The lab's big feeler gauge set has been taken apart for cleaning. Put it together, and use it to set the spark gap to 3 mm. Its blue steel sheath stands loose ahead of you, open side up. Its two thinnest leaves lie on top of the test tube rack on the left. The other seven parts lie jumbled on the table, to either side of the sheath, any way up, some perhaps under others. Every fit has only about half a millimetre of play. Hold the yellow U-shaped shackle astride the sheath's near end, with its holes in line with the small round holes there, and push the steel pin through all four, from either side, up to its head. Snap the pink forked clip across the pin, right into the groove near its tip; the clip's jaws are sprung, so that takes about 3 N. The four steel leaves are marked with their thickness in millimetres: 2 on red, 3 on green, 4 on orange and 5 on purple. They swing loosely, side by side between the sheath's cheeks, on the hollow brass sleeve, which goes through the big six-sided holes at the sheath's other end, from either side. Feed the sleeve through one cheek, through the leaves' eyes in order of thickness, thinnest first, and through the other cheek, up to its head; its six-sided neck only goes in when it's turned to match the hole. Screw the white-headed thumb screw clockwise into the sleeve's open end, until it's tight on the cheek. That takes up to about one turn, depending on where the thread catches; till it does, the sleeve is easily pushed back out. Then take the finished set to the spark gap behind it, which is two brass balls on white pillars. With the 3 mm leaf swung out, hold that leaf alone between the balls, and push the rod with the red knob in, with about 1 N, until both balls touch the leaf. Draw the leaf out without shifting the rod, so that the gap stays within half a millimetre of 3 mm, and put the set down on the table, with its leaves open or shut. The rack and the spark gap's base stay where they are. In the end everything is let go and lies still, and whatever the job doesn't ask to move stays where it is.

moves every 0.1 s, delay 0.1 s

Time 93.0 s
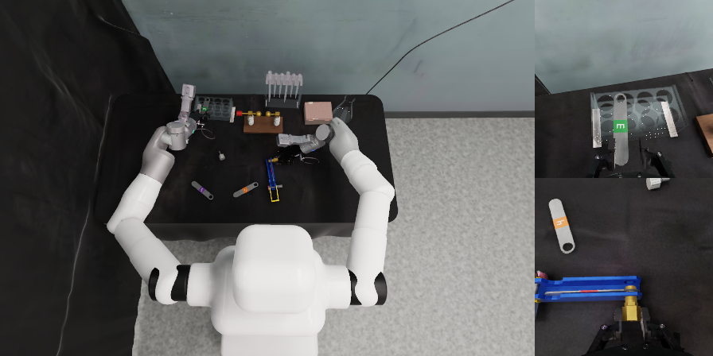C571 R514807376430570490486500599021e582722317 L438783419516564575598495483029e399736295

L496506504501501503500
L496506504501501502500
L497504502500501502500
L497502501
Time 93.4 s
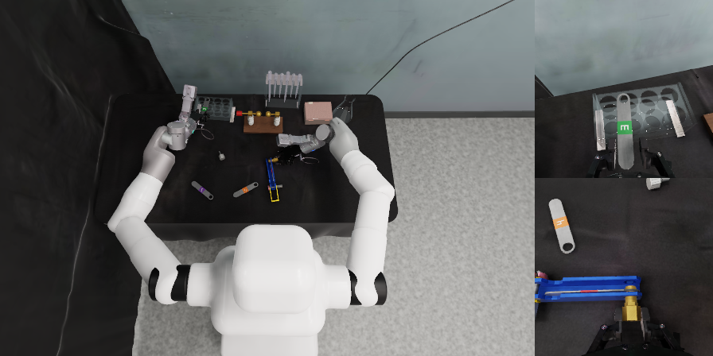C571 R514807376430570490486500599021e582722317 L437786421515564575598499481029e400736296

hold
hold
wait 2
L500505500
L500509500
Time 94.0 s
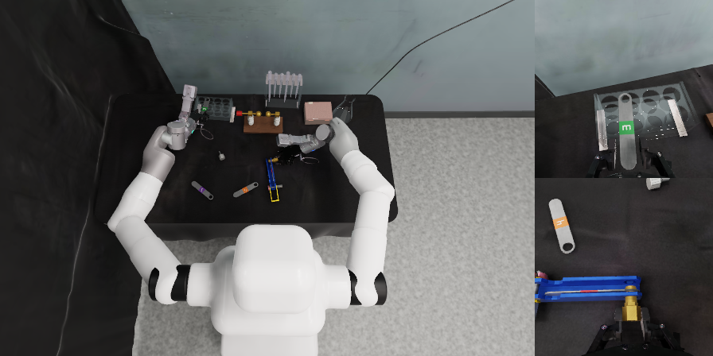C571 R514807376430570490486500599021e582722317 L437786421515564575598500481029e400735297

L501511500
L501509500
L501508500
L500508499
